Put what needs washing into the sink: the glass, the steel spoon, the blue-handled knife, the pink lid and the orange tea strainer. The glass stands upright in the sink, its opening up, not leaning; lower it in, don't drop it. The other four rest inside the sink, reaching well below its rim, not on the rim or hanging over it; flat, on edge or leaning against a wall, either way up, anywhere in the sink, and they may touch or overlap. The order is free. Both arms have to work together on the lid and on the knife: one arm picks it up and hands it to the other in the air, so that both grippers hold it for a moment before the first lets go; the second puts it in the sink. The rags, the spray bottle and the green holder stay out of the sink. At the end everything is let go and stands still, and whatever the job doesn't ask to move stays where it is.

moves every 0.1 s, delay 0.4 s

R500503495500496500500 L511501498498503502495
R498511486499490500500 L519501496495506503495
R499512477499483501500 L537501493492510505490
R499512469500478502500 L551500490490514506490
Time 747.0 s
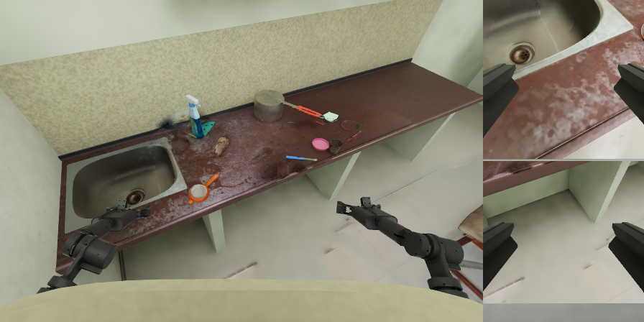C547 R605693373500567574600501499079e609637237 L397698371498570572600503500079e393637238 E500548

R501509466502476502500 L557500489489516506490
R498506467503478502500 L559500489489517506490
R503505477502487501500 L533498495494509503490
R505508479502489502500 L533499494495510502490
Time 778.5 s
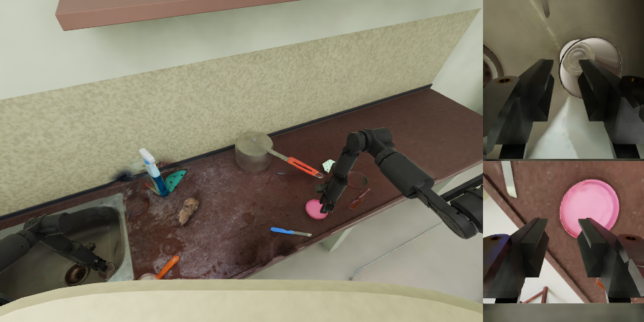C548 R577702371500600500517500599028e603603307 L356748328511599498598488481023e360625271 E500548

L545462493501510503509
L554476495501511503508
L559487495501510502505
L562491495501510502500
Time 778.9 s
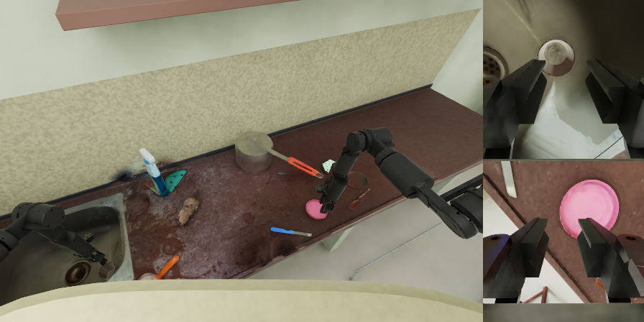C548 R577702371500600500517500599028e603603307 L366726327509600499595491472038e354625260 E500548

L562494495501510502500
L562490495501509502500
L562485496500509502500e540513515
L557482497500509501500
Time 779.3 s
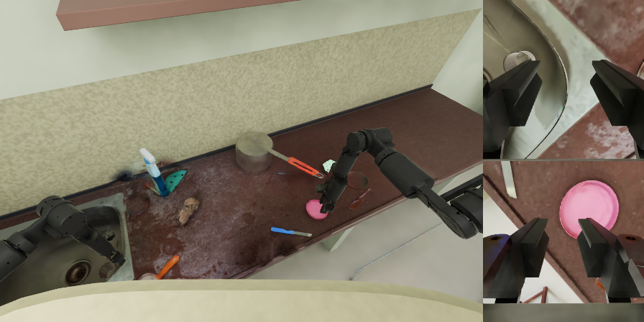C548 R577702371500600500517500599028e604603307 L389716324505600499590495457045e359629261 E500548

L554480497501508501500
L539484498501506501500
L526488499501504501500
L512494499
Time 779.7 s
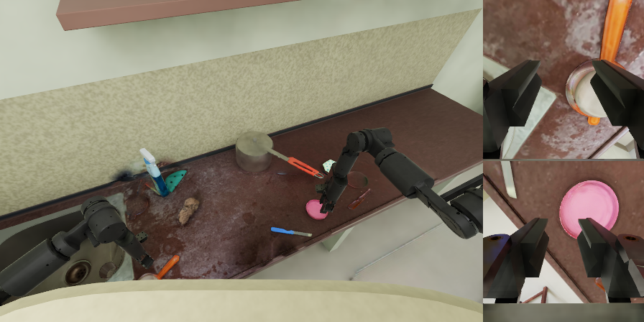C548 R577702371500600500517500599028e604603307 L416711322502600499583498445045e374634267 E500548

L503499500
hold
hold
R499511500 L499511500
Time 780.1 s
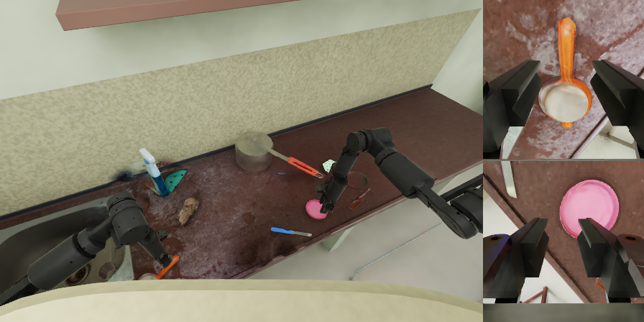C548 R577702371500600500517500599028e603603307 L431704322500600500579500438045e384635272 E500548

R498521499 L498521501499499500500
R498531498 L497531501499498500500
R497539498 L497538501
R498533498 L498533499
R498524500e474484509 L499526499
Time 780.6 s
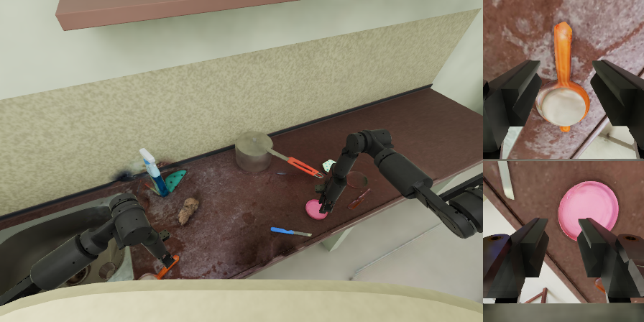C548 R577705372500600501517499599028e602603307 L431707322500600500579500439045e385635272 E500548

R498517502501500500495 L500519500500499500495
R498513501501500500495 L500515500500499500495e502507498
R499507500500500500490 L500507500500500500490
R500503499499500500490 L500502500500501500490
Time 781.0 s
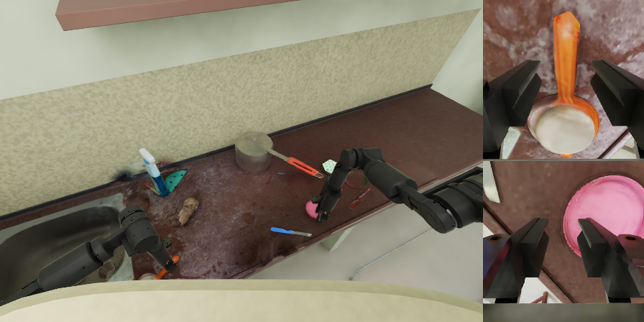C548 R577720370500600500517500599028e593601309 L430720322500600500580500440045e385637269 E500548

R500501501499500500490 L500500500500500500490
R500501500499500500493 L500500500500500500490
R500502500500500500495 L500502500500500500490
R500500501500500500495 L500501500500500500490
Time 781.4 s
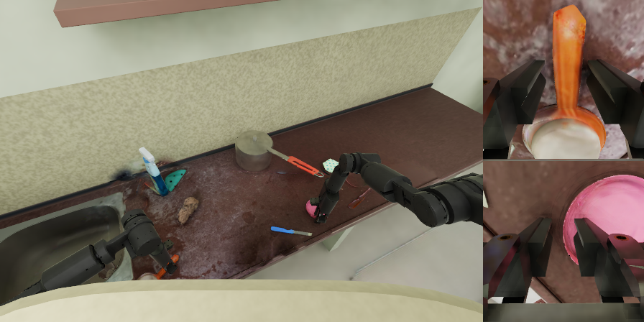C547 R578716368500600501520499598017e590593308 L431717323500600500579500438035e385631271 E500548

L500501500500500500490
L500501500500500500491
L500500500500500500492
L500500500500500500495
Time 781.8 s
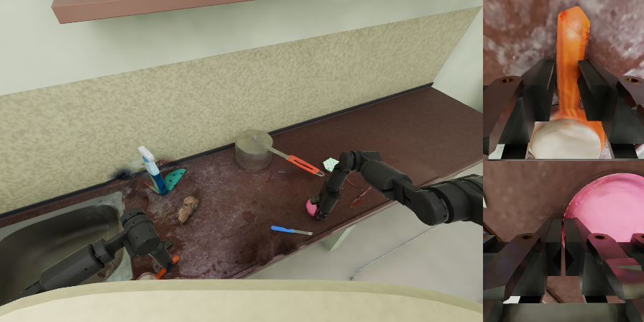C548 R580721368500600501517499599003e593599308 L434722319500600500580500440020e389637266 E500548

L500501500500500500495
R500489500 L500489500500500500505
R500477500 L500476500
R490468496 L489468501
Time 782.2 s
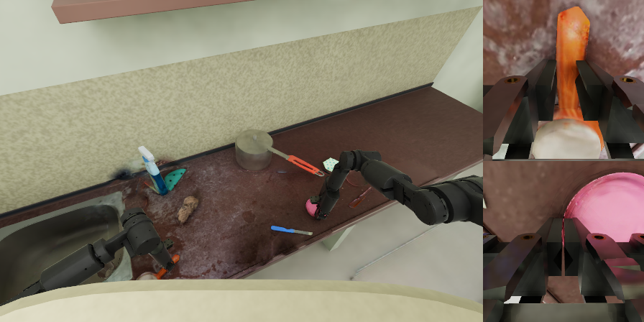C548 R580721369500600501517499598002e593598308 L434722319500600500580500440017e389637266 E500548

R480465493 L479466504
R479467496e471442509 L477476504e484481499
R478477498e482470500 L478484504e485482498
R488489496 L488490502
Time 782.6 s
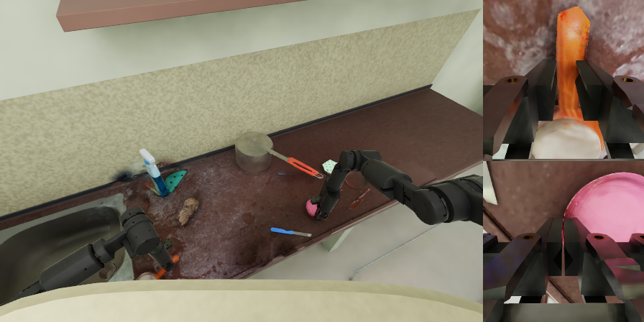C548 R575719369500600499517501599002e588595311 L430720322500600499580500440017e384636269 E500548

R497498499 L497498500
hold
hold
hold
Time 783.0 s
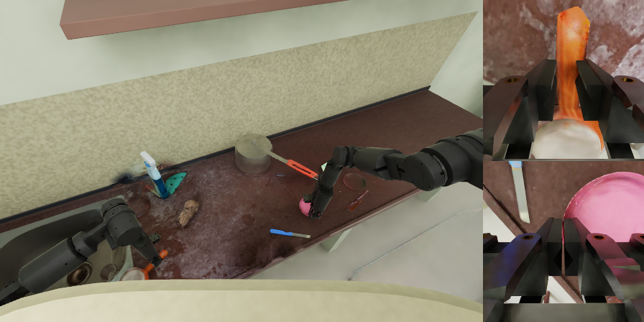C548 R569707362500600500517500599002e579573311 L422709319500600500580500440017e380630265 E500548

hold
L490501500
L479504500
L461508500500501500500
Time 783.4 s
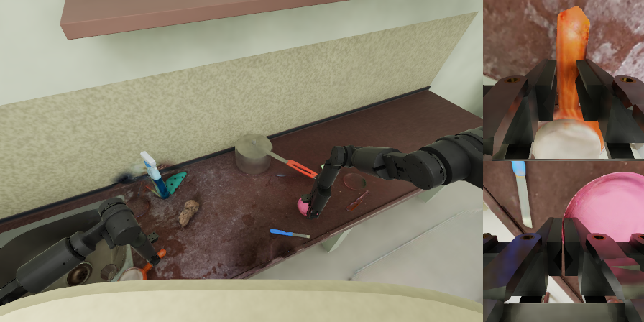C548 R568707362499600500516500599002e578572311 L421709319499600500580500440017e378629264 E500548

L448509499
L440509499
L438508499500501500500
L437505499
L437504499500501500500
